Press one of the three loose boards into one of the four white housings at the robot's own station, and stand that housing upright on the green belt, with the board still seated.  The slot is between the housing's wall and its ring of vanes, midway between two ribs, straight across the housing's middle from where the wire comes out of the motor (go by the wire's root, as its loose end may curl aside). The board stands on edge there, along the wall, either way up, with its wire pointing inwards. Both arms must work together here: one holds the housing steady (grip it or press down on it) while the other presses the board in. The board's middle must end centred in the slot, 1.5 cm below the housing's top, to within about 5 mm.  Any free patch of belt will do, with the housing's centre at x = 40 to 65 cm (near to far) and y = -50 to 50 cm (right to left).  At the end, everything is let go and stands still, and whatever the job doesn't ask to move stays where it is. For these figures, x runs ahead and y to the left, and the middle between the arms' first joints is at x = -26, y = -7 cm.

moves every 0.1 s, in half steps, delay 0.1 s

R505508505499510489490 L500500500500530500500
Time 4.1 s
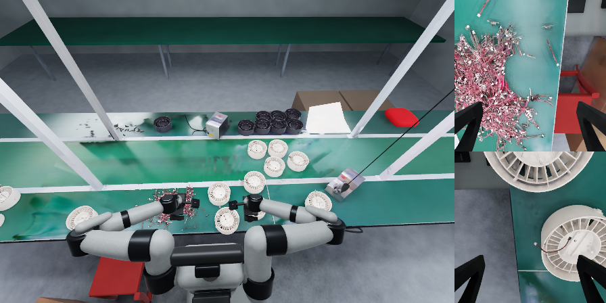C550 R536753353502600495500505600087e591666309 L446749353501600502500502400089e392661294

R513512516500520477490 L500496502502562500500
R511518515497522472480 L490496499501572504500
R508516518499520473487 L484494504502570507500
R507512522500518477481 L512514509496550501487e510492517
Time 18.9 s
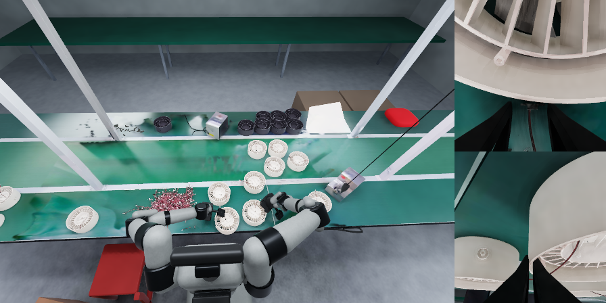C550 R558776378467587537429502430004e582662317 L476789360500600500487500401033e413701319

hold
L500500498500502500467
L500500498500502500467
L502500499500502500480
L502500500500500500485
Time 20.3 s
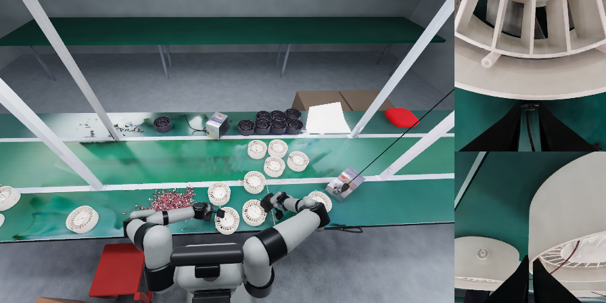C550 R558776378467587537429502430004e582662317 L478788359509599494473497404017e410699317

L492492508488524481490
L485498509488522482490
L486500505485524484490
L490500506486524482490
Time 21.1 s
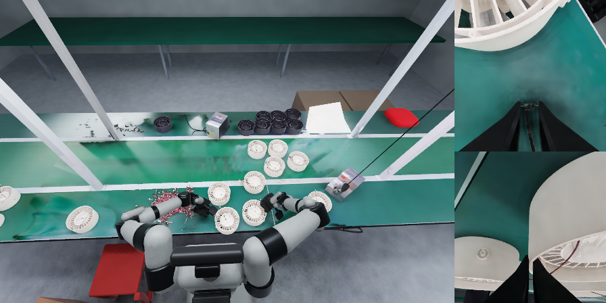C550 R558776378467587537429502430004e582662317 L475787362528591471439494421017e408698317

L501500502486524480490
L504500501486526480490
L504502501486526480490
L503502503486524480490
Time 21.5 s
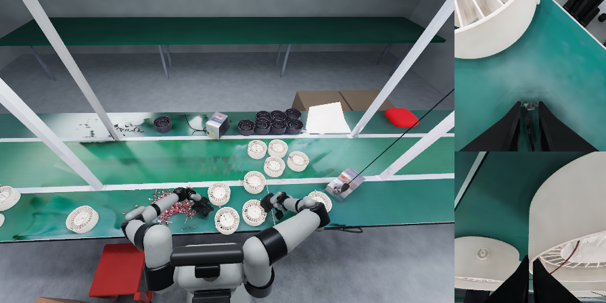C550 R558776378467587537429502430004e582662317 L475788363533584457425496434017e413703320

L505502503486524480490
L506502501489516485490
L508500500494510490490
L504500499498506493490e518492517
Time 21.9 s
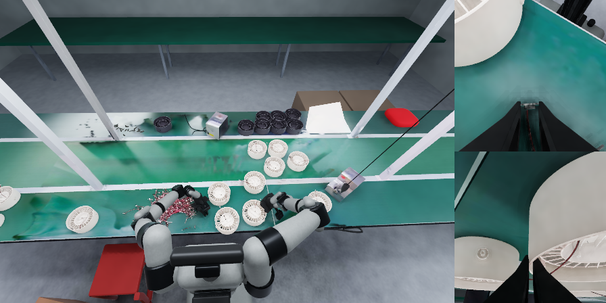C550 R558776378467587537429502430004e582662317 L476789363536578449418499442017e419706323

L501500502e515484516
L499500504
L499500504
L499500504500500500519
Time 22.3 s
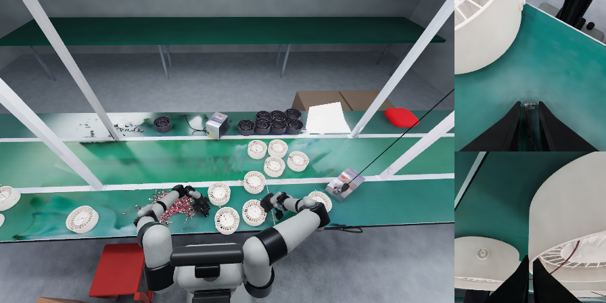C550 R558776378467587537429502430004e582662317 L476789363536577448418500443017e420705324

L499500504500500500519
L499500504500500500516
hold
hold
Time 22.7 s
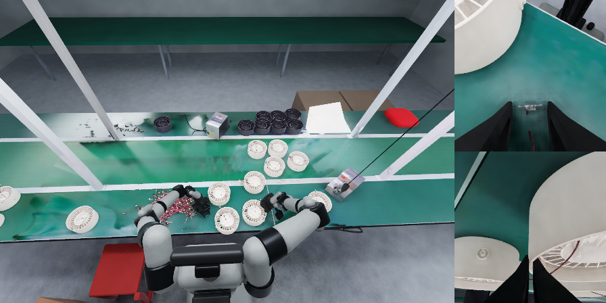C550 R558776378467587537429502430004e582662317 L476789363536577448418500443033e420705324

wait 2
L500496502514500510500
L497492503526500519500
L496492507533498523500
L489494510533498523500
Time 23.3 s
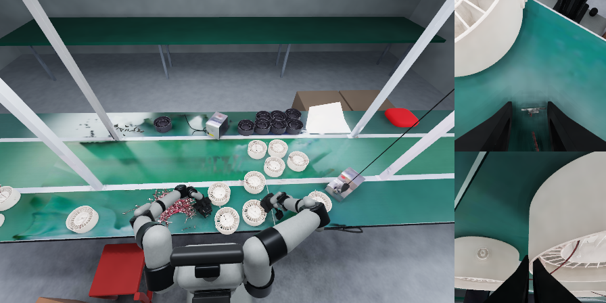C550 R558776378467587537429502430004e582662317 L477789363528587460418500443033e416700323

L490498506533500523500e473454491
L493498504531500522500e481460493
L497498505519498513500
L499502504507498504500
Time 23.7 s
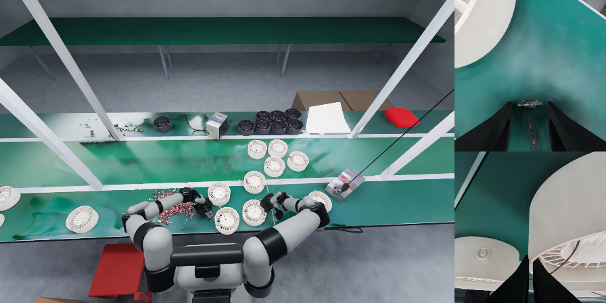C550 R558776378467587537429502430004e582662317 L476788364515596478418499443033e412694322

L498508500
L499506498
L499504498
L497504497
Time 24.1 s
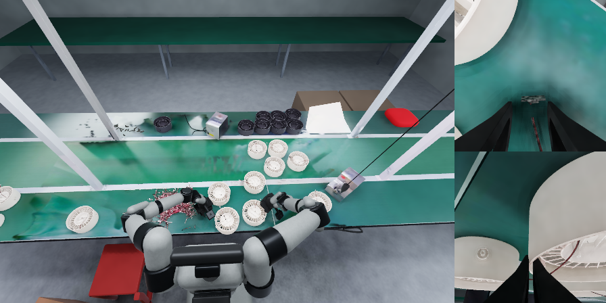C550 R558776378467587537429502430004e582662317 L475789364514597479418500443033e412694322

L497504497
L499504498
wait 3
L497502497500494500500
L495502497500488500500
L495502497500492500500
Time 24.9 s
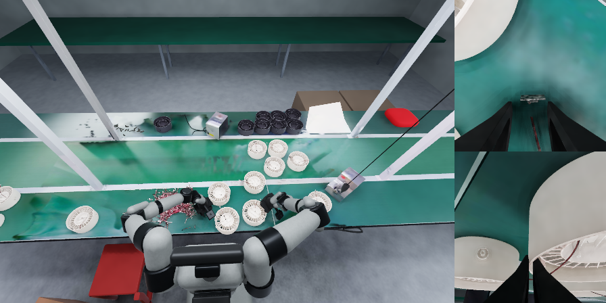C550 R558776378467587537429502430004e582662317 L474790365514597480421499439033e411694321

L503498495
L507498496
L507498496
L507498496
L507498496
L507498496
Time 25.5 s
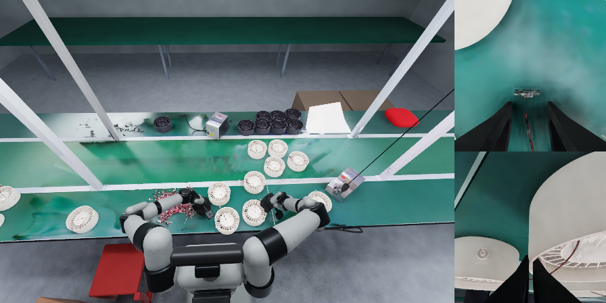C550 R558776378467587537429502430004e582662317 L473790365514597480421499439033e411693321

L505498497
L502498499
hold
hold
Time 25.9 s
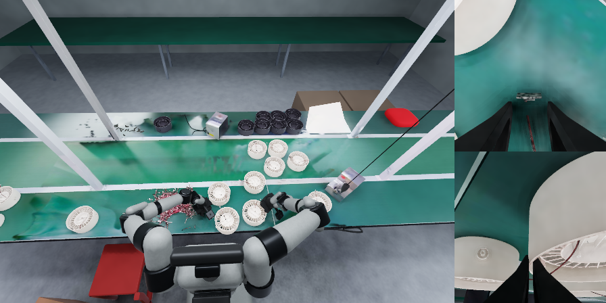C550 R558776378467587537429502430004e582662317 L474789365515597480421499439033e411693321

hold
L500500498
L503500497
L503500497
L501500496
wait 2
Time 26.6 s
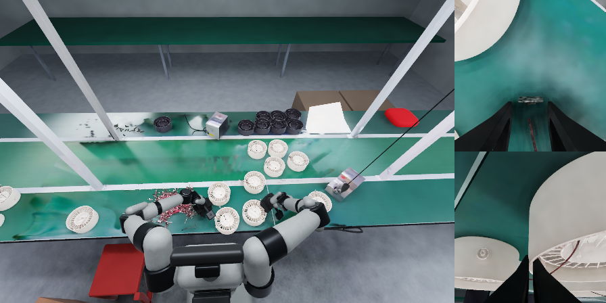C550 R558776378467587537429502430004e582662317 L475789364515597480420500439033e411693321

L496502499
hold
hold
hold
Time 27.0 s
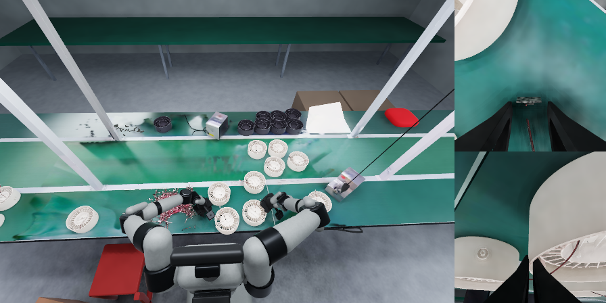C550 R558776378467587537429502430004e582662317 L475789364515597480421499439033e411693321

hold
L500500500500500500467
L500500500500500500467
L500500500500500500481
L500500502500500500485
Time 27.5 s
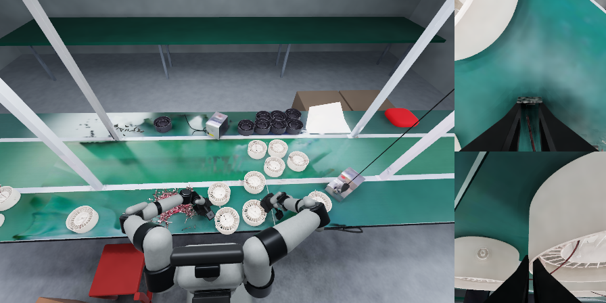C550 R558776378467587537429502430004e582662317 L475789364515597480421499439017e410693321

L500500500500500500485
L500500500500500500485
L500478500500502500490
L500456502500506500490
L501424502500514500490
L500402506501520502490
